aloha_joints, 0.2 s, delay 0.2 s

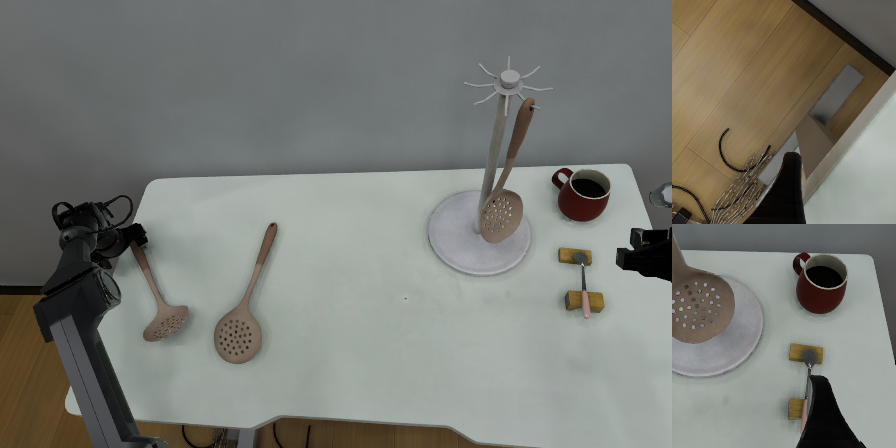R joints 0 65 -35 -9 17 7, 316 -302 343, 75 2 -67, 3 -100 -1, 37. L joints 36 168 -141 5 49 -6, 477 649 14, 23 21 -95, 62 -79 -2, 80. Camera -1 -3 877, 53 16 -83, 8 -99 -14
[0.623, 2.935, -2.453, 0.082, 0.855, -0.104, 0.80, -0.007, 1.130, -0.606, -0.151, 0.300, 0.118, 0.37]

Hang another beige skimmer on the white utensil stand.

[0.593, 2.947, -2.468, 0.071, 0.855, -0.133, 0.46, -0.007, 1.130, -0.606, -0.151, 0.300, 0.118, 0.38]
